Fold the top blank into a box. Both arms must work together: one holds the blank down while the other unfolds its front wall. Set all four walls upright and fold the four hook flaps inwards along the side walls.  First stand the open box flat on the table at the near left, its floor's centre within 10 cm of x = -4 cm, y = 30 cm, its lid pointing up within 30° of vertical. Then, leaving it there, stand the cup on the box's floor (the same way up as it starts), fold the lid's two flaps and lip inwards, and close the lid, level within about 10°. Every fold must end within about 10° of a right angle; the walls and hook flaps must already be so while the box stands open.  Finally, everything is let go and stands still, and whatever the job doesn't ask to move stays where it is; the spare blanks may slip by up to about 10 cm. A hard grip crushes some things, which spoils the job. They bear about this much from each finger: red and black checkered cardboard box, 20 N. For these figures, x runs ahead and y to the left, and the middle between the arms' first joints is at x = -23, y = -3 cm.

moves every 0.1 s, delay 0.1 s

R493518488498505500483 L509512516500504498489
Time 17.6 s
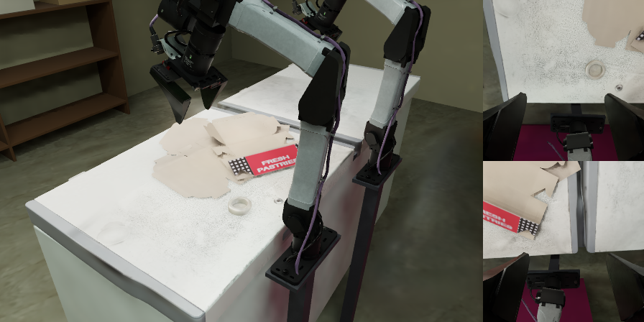C532 R559594561466589529562498578087 L471594450460587527559502581087

R486537475497510501483 L518523532501508497489
R481549465496515501472 L525532545501511496482
R478545466499520504481 L526529549503511498488
R476540473501524507471 L523523549505510500482
R475542475501525507482 L521523548506509500489
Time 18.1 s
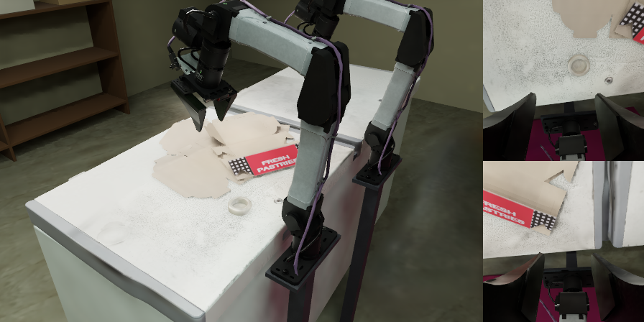C532 R554613547473594523568502573049 L480607464473591530570497571063

R475543475501526507472 L521524549506508500482
R474543474501526507482 L521525550506508499488
R473543474501526507471 L522527553505509498482
R472543474500527507481 L521530554505509497489
R479527486501522507493 L521535554504510495482
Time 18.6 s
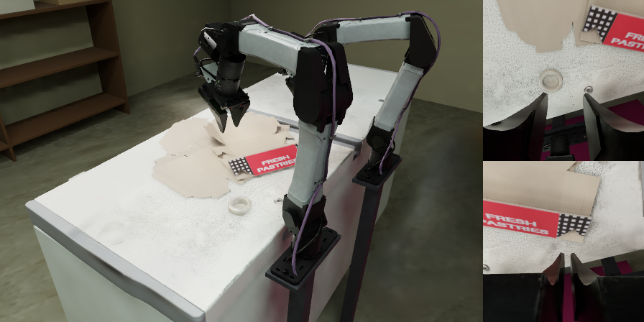C532 R546634532478594524583505556003 L490618483481591536581493559036

R486513498502516505500 L523535554504510495488
R492501506503511505500 L525534556504511494482
R496498507503507503500 L527533557505512494489
R500499506503505501500 L529534556505512493482
R502500505503503499500 L529533556505512493488
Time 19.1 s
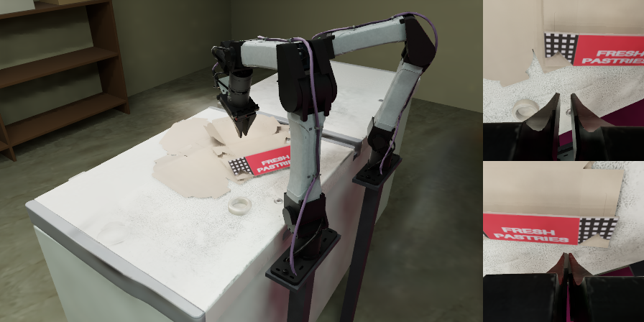C532 R541639528476593527589510544000 L499634502492592538589489545007

R503500504502502499500 L521521540505508494500
R502500502 L512507526505504496500
R502500501 L504493516506501497500
L503490512505500498500
L503491510505500498500
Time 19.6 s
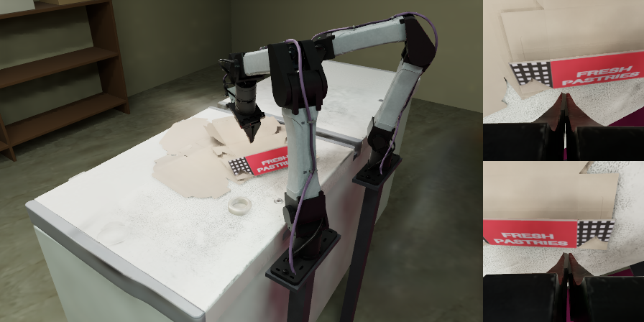C532 R541639529477593529590509542000 L505643511499592539591485538000

L503491509504500498500
L503493508504501498500
L502494505
L502498502
hold
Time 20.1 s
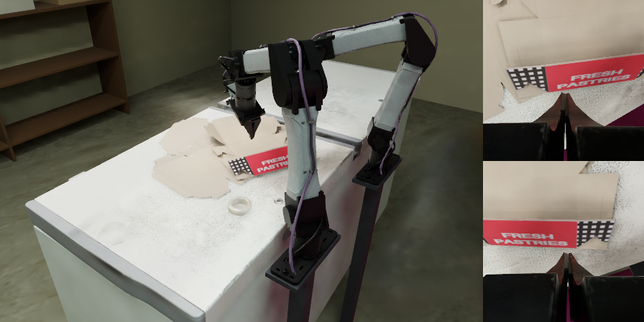C532 R541639529477593530590509542000 L506641514501591542591482537000

hold
hold
hold
R489509509489499492500 L494512511493502489500
R477517519479498484500 L489523522486503477500
R465522525470497479500 L488536527480505468500
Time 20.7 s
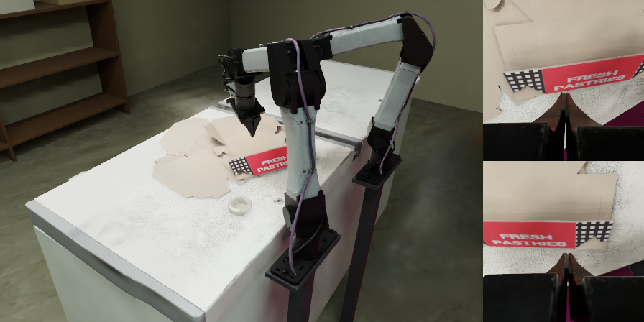C532 R539642534486596524592504539000 L504640521508590543590476536000

R462522521465494479500 L492548514475506462500
R475522505468492484500 L506551496477507468500
R488525493471493487500 L517548488481507475500
R504530480476494489500 L523537479485506483500
R508534477481496492500 L520528484490504489500
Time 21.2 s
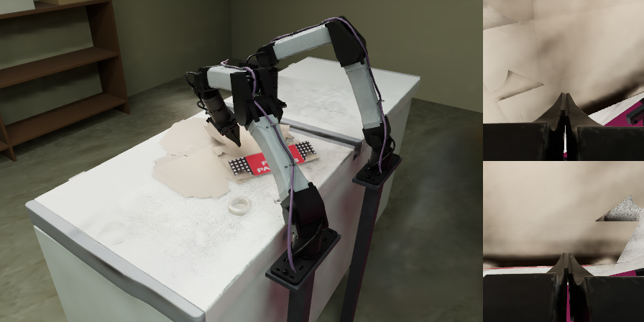C532 R526654543505600494591498541000 L497659531534590527582457539000

R508528477486497495500 L516522487493503492500
R508525478489498497500 L515523488494503494500
R505517478492499499500 L513521488494503495500
R504511478494499500500 L512519489494503495500
R502506482495499501500 L510514490495503496500
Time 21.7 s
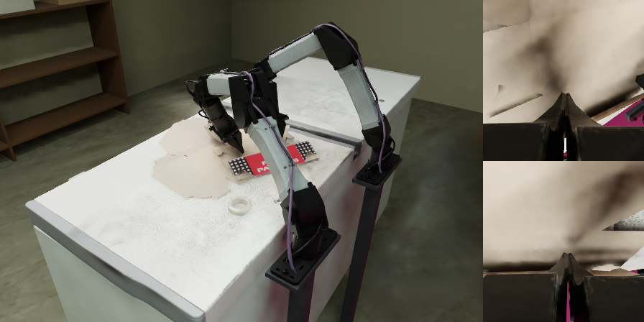C532 R531663538512598483590496542000 L499664530538589524580455539000

R498501486496499502500 L510514489495502496500
R497495487497500503500 L510514489494502496500
R499491484497500503500 L510513488494502495500
R501485481497500502500 L509510490495502496500
R500478481497501503500 L508508490495502497500
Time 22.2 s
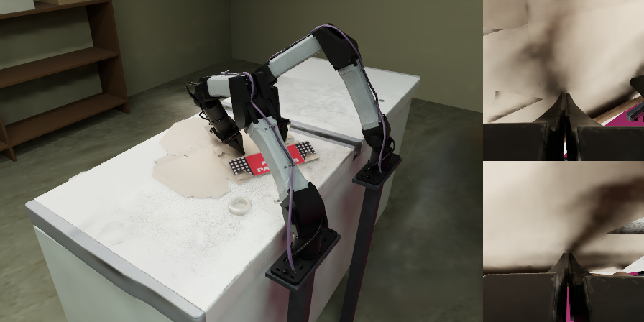C532 R532665535514597482590496544000 L500665530539589524580454539000

R501471479500501504500 L506506491496501497500
R506467477502501504500 L505506491495501498500
R511466471505501504500 L504506492495501499500
R514467469508501504500 L502505493496501499500
R517474469509502503500 L500505495
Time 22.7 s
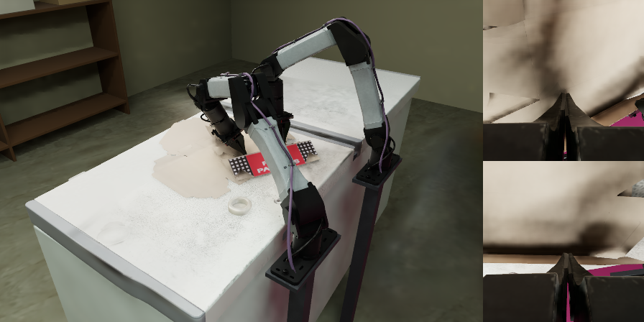C532 R532656529506599487590500545000 L502666529542588522579452539000

R516480472510502503500 L499505497
R514488476508503502500 L498505498
R511493480507503502500 L498505498
R508496483506503503500 L498504498
R507497483505503503500 L498504498
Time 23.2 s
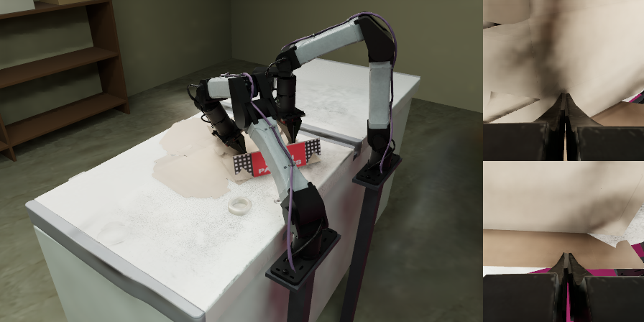C532 R538650518503600498589498545000 L502666528543588521579452539000

R503496489504502503500 L498504498
R500496494502502503500 L498504498
R501496517497502508514 L498504498
R504496536492501514505 L498504498
R510497545486500524510 L498504498
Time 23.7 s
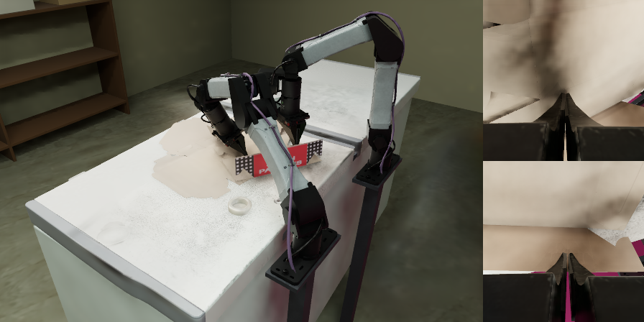C532 R541650518500600500591500542005 L502666528543588521579452539000

R511498543483496533505 L498504498
R511501531482492539521 L498504498
R506502526483489543515 L498504498
R504508519488488538512 L498504498
R505513515493488532500 L498504498
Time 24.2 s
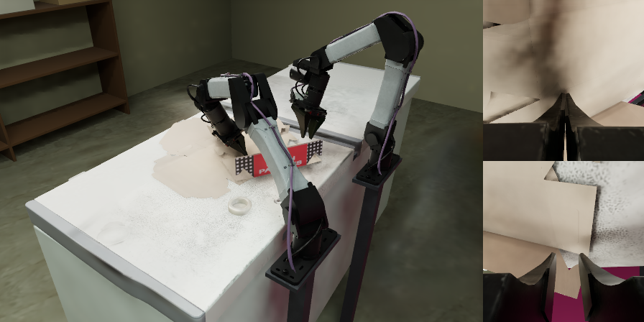C532 R552653537468593483589536529026 L502666528543588521579452539000

R501518508497488523500 L498504498
R500522504499490516500 L498504498
R495519502500492512500 L498504498
R492516501501494510500 L498504498
R490513501501496509500 L498504498
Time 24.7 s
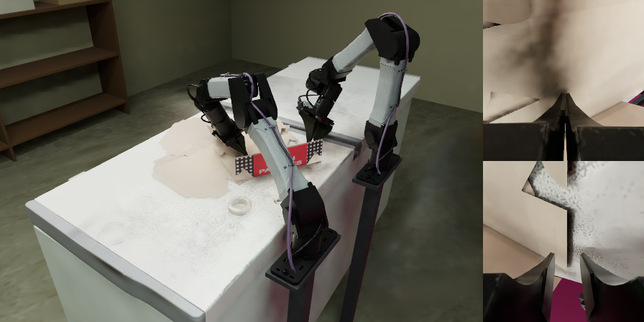C532 R557662540454586476579551533028 L502666528543588521579452539000

R490513500500497508500 L498504499
R491508499499498507500 L498504498
R491504499499498506500 L498504498
R494504499499498504500 L498504498
R495504499499498504500 L498504498
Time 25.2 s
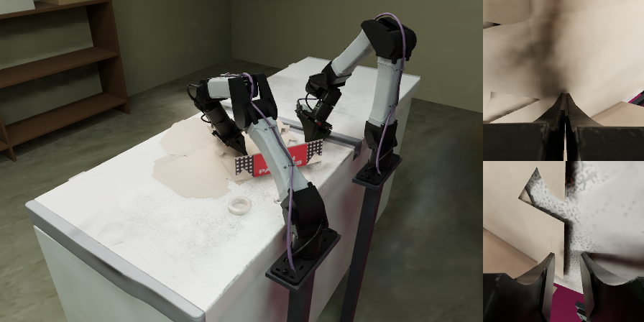C532 R556665540452584475577554534028 L502666528543588521579452539000

R495504498499498504500 L498504498
R495504498499498503500 L498504498
R497504499 L498504498
R499504499 L498504498
R500504500 L498504498
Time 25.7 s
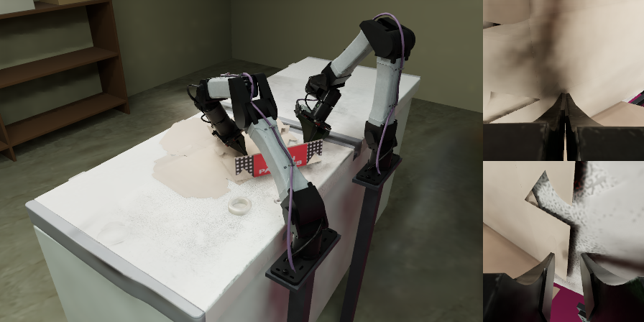C532 R554665540449582474575557534028 L502666528543588521579452539000

R501504500 L498504498
R502504501 L498504498
R502504501 L498504498
R502504501 L498504498
R502504500 L498504498
R502504501 L498504498
R502504500 L498504498
R502502501 L498504498
R502499500 L498504499
R499499498501500499500 L498504498
R497500496501501499500 L498504498
R494500494501503499500 L498504498
R493500492502504499500 L498504498
R492500492502504498500 L498504498
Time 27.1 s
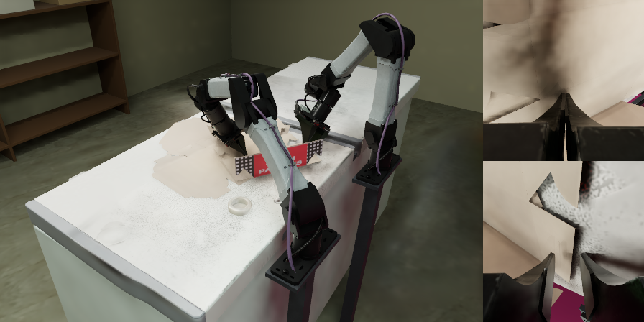C532 R553665539447581474574559532028 L502666528543588521579452539000

R493500493501505498500 L498504498
R496499496501504498500 L498504499
R498499498501503498500 L498504498
R499491498501502498500 L498504499
R499483498502502498500 L498504499
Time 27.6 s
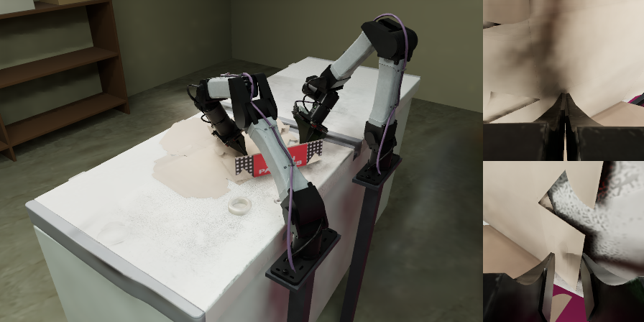C532 R551665537446581475575559530028 L502666528543588521579452539000

R494475497502501498500 L498504498
R489469496 L498504499
R481466493 L498504499
R476467491 L498504499
R477472491499503500500 L498504498
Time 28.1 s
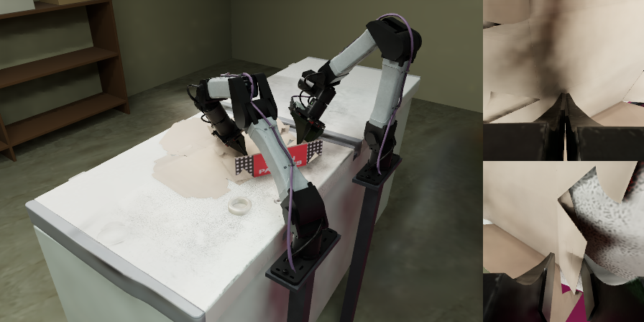C532 R547660536448583477575557534029 L502666528543588521579452539000

R480476493499504500500 L498504498
R483479495499505500500 L498504499
R483480497500504500500 L498504499
R486481499500504501500 L498504499
R490483502500503502500 L498503499
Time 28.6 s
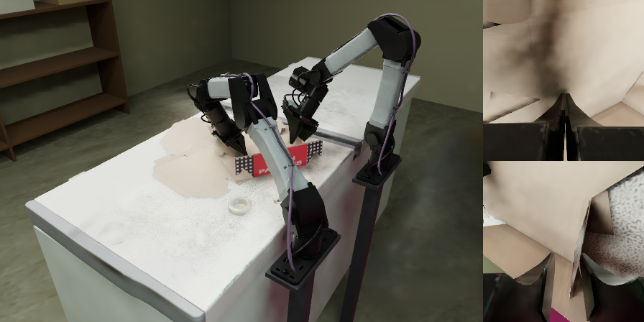C532 R541657532450583476576556533029 L502666528543588521579452539000

R493485503500503502500 L498503499
R494485503501503502500 L498504499
R494485503501502502500 L498504499
R495485503 L498504499
R495486502 L498504499
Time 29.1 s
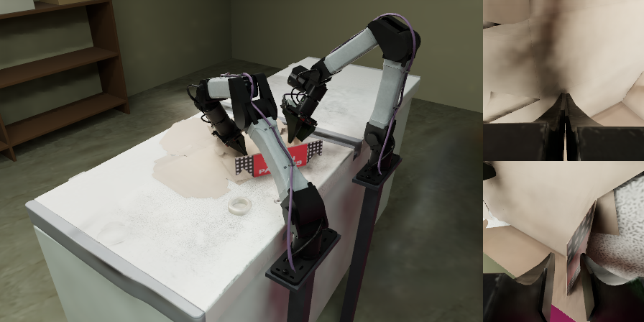C532 R540656532449583477577556531029 L502666528543588521579452539000

R497490501 L498504499
R500495499 L498504499
R501499498 L498504499
R501500498 L498504499
L498504499
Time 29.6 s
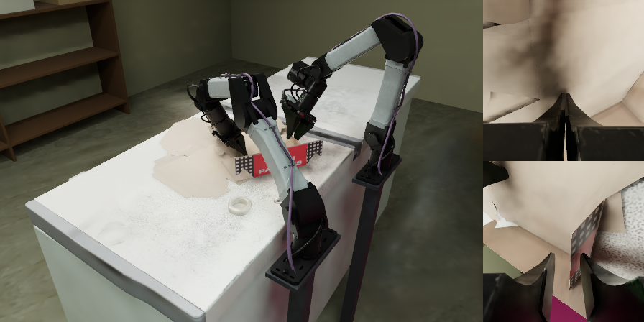C532 R539653533448582478576557531029 L502666528543588521579452539000

L498504499
L498504499
L498504499
R508487502 L498504499
R518474503501499500500 L498504499
R527470495512489498487 L498504499
R534473487522479496487 L498504499
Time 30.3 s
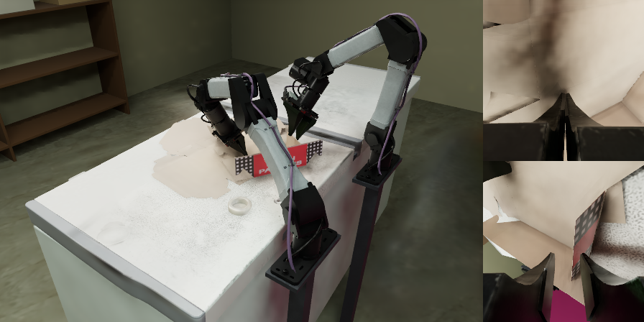C532 R541648533447583479576556532026 L502666528543588521579452539000

R540483475532469492481 L498504499
R542491471538464489489 L498504499
R540499472542463487489 L498504499
R538508475544464486500 L498504499
R536516478545467485500 L498503499
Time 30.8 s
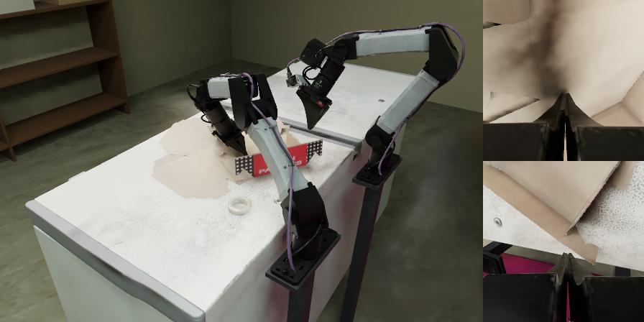C532 R551637519453588496551531580000 L502666528543588521579452539000

R534520483547470486500 L498504499
R525528498538481489500 L498504499
R516535511529493493500 L498504499
R508543522519504496500 L498504499
R500545518512504500500 L498504499
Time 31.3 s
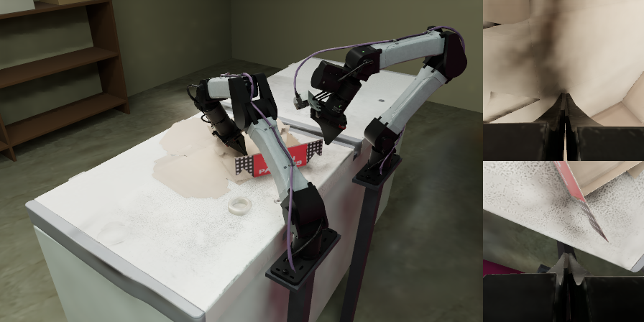C532 R562644508463591517513488598000 L502666528543588521579452539000

R490532520505506504500 L498504499
R484519523500508507500 L498504499
R481507526489516511500 L498504499
R484505524480520513500 L498504499
R485506520473522513500 L498504499
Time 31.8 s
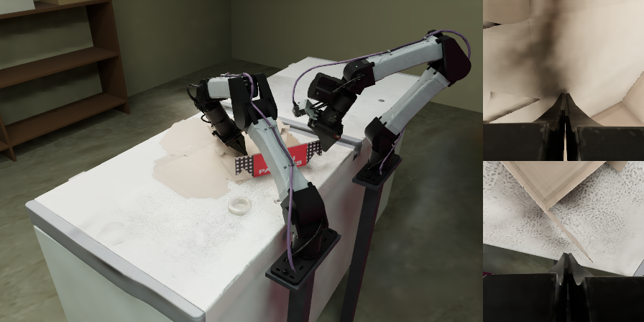C532 R561653517463590522530490595000 L502666528543588521579452539000

R483507514470520511500 L498504499
R477508509468519509500 L498504499
R471507506466520507500 L498504499
R464502504467520506500 L498504499
R459496505470522506500 L498504499
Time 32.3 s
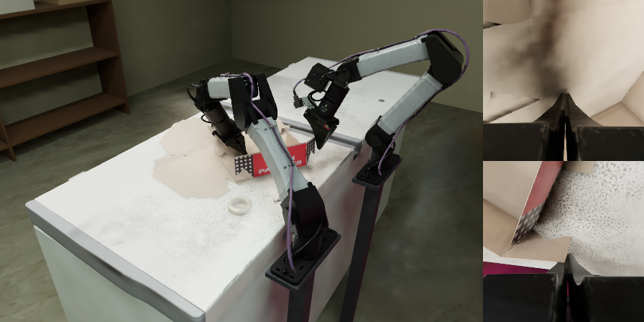C532 R559656524463593501563525574000 L502666528543588521579452539000

R461495503473522505500 L498504499
R466497500475522502500 L498504499
R477499499482516501500 L498504499
R485500500489510501500 L498504499
R490500501494506502500 L498504499
